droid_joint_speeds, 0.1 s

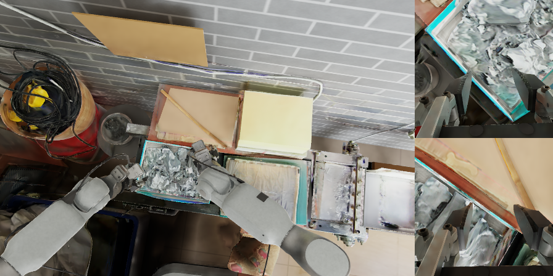R joints 16 80 -76 68 110 -36 36, 630 85 85, 44 14 -89, 55 -82 14, 50. L joints -27 -25 89 -94 -73 34 12, 505 301 90, 29 -22 -93, -66 -75 -3, 47. Camera 459 47 1253, 18 3 -98, 14 -99 0

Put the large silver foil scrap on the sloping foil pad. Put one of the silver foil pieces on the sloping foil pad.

[-0.01, 0.00, 0.08, 0.16, 0.54, 0.16, 0.52, 0.44, -0.20, -0.18, 0.20, 0.25, 0.68, -0.20, 0.86, 0.45]
